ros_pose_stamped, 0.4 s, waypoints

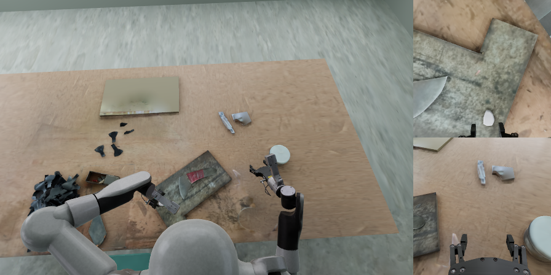R 464 -324 138, 80 23 -56, 28 -96 1, 69. L 337 192 53, -5 -9 -99, -82 57 -1, 41. Camera 80 -37 1216, 46 -3 -89, -7 -100 0
right_pose: {position: {x: 0.4644, y: -0.3244, z: 0.1384}, orientation: {x: -0.873, y: -0.126, z: -0.466, w: 0.064}}
right_gripper: {position: 0.0694}
left_pose: {position: {x: 0.3369, y: 0.1923, z: 0.0530}, orientation: {x: 0.463, y: -0.885, z: 0.026, w: 0.043}}
left_gripper: {position: 0.0410}

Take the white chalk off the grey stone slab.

left_pose: {position: {x: 0.3309, y: 0.1902, z: 0.0283}, orientation: {x: 0.459, y: -0.888, z: 0.016, w: 0.031}}
left_gripper: {position: 0.0423}
